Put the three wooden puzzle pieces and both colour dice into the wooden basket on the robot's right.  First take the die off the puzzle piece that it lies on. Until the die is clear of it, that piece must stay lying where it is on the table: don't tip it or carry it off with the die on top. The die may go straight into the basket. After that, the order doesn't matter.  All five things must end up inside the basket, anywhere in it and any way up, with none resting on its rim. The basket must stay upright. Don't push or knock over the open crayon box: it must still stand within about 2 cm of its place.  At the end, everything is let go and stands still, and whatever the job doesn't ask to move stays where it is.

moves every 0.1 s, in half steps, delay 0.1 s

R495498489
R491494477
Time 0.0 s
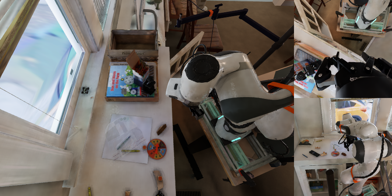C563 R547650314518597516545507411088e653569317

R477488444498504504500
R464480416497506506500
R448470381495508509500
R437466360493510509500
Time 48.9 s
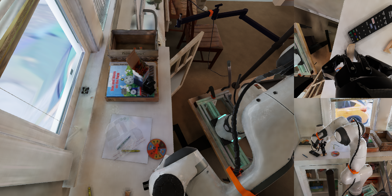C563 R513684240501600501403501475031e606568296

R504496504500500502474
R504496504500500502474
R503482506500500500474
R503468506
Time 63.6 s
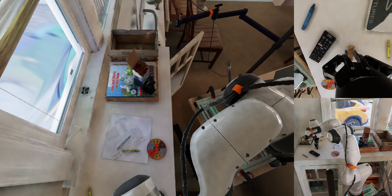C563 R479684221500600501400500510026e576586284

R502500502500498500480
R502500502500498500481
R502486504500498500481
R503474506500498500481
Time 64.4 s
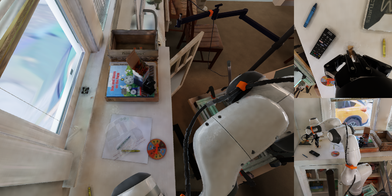C563 R478678224499600501400499508020e579584285

R552362621
R562372632495500495490
R569392641493500495490
R572406647493500495490
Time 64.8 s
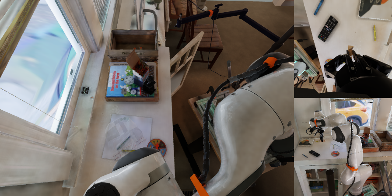C563 R481656244498600502400498508020e591574294

R576420650495500495490
R576428650495498495490
R578436648493498495490
R576440648493498495490
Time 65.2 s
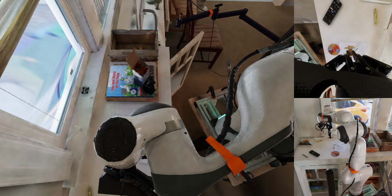C563 R487645265498600501400498507020e603568300

R574442648493498495490
R572444647493498495490
R569448645492498497490
R567450643492498497490
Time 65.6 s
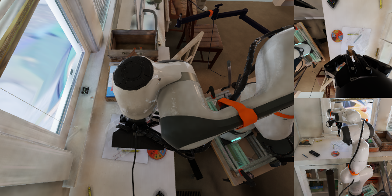C563 R496636294499600501400499507020e615565307

R563454644492498497490
R559456644492498497490
R553460647494498497490
R550464649494498497490
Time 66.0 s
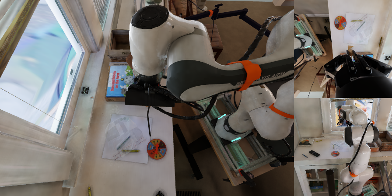C563 R503629318499600498400499506020e623564310

R544468652496496496490
R538470653
R531472658
R523474660498496496490
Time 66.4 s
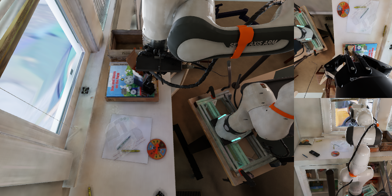C563 R509627343499600496400499505020e625564313

R511482664
R499490667
R483502667
R471512664497498494490
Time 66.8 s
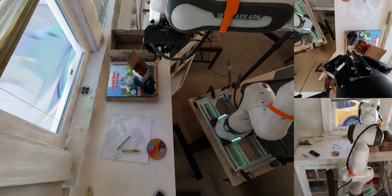C563 R513626370498600496400498504020e619565317

R454522660495498495490
R444532660495498495490
R434544655495496495490
R425556652497496494490
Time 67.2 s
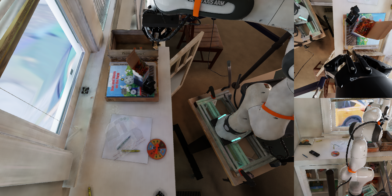C563 R509631394498600495400498504020e604569322

R420574640497496494490
R417588633497496494490
R422610608495496495490
R428628589496496496490
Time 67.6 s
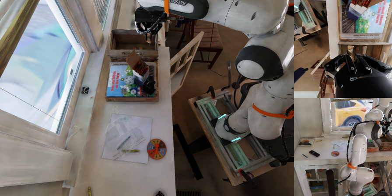C563 R500644414499600495400499503020e586579331

R440638555
R449638530
R462622506
R473608491
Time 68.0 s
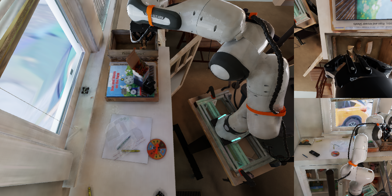C563 R495663422502600495400502503020e576588337

R482586484
R488570479495500505490
R488548479495500505490
R488534481496500504490
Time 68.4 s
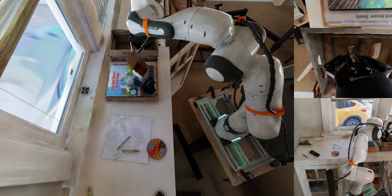C563 R494677422502600495400502502020e573591337

R488518483
R488510485495500505490
R488504485495500505490
R488502487495500505490
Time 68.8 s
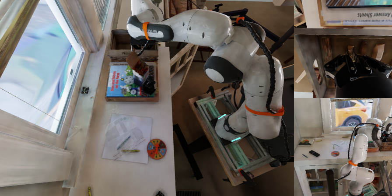C563 R494680421502600495400502502020e573591337

R488502487495500505490
R488502487495500505490
R491502489
R493502493
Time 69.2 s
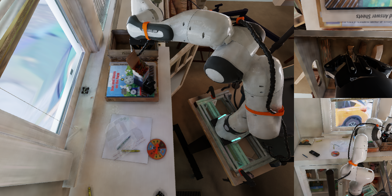C563 R493681420501600494400501502020e573591337

R498500496
hold
hold
hold
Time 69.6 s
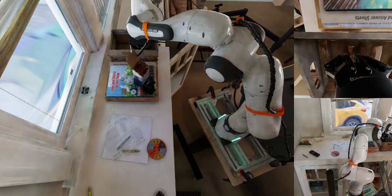C563 R493681420500600493400500502020e573591337

hold
R500496498
hold
hold
hold
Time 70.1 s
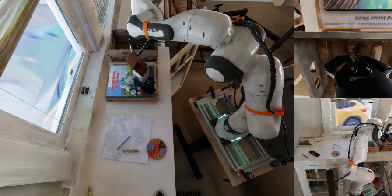C563 R492681420500600493400500502020e573591338

hold
hold
R502502500500500498514
R502500500500500498511
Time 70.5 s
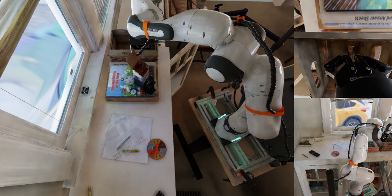C563 R492680420500600493400500502020e573591337

R502500500500500498511
hold
R502488500
R502476500
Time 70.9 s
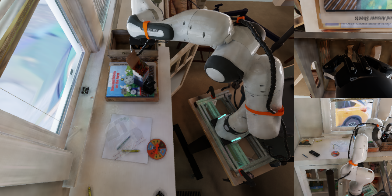C563 R492680420500600493400500502031e574591337

R504442502
R509410505
R517382510
R524366517
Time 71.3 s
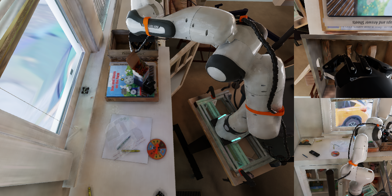C563 R492671419499600492400499501031e575590338

R528364519
R526368519504502496500
R520390518505502495540
R514408516505502493540
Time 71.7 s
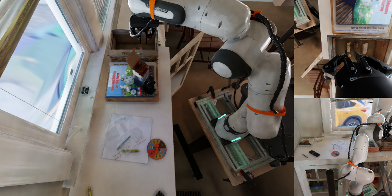C563 R495652420497600491400498501032e579587338

R508438515505502493540
R504460514505504491540
R502484514505504491536
R500500514505504491527
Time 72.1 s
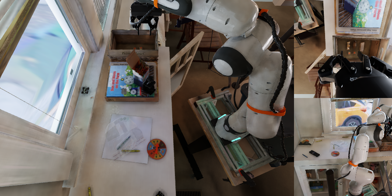C563 R497641420497600491400497500066e580586339

R498508516505504491517
R498510516505504493508
R500510516505506493500
R500508514505506493500
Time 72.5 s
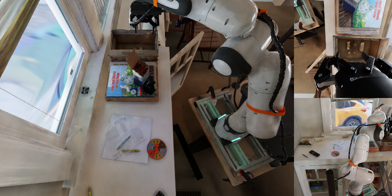C563 R497641420498600491400498500088e579587340

R499506512503504494500
R499504508504504496500
R499502506
hold
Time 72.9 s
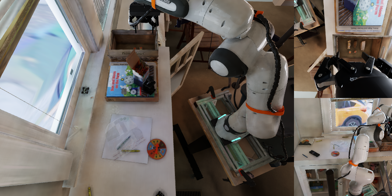C563 R497642422500600493400500502088e578589341

hold
R502496498
R502498496
R502498496
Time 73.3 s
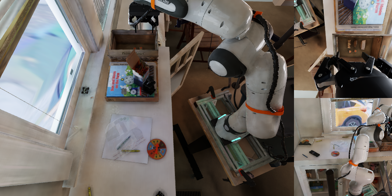C563 R497641422500600494400501503088e578589341

R502500496
R500500496
R502500496
hold
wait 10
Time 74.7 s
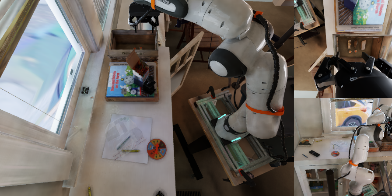C563 R497641422501600493400501503088e578589340

hold
hold
hold
hold
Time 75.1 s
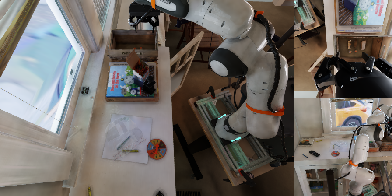C563 R497641422500600493400501503088e578588340

done
